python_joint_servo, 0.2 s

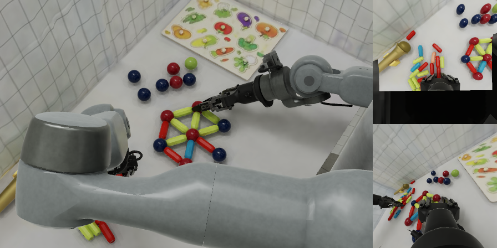R joints 99 -73 -160 104 51 -28 8, 453 -105 24, 72 38 -58, 3 -85 -53, 46. L joints -32 -64 115 -81 -115 32 -8, 485 173 16, 11 -8 -99, -60 -80 0, 17. Camera 80 458 1041, 31 -42 -85, -80 -59 0
right.servo_j([1.731, -1.268, -2.791, 1.820, 0.883, -0.482, 0.146])
right.gripper.move(0.046)
left.servo_j([-0.567, -1.122, 1.999, -1.415, -2.001, 0.553, -0.134])
left.gripper.move(0.017)

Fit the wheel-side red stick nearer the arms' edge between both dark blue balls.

right.gripper.move(0.002)
left.servo_j([-0.592, -1.114, 1.999, -1.444, -2.010, 0.562, -0.151])
left.gripper.move(0.000)
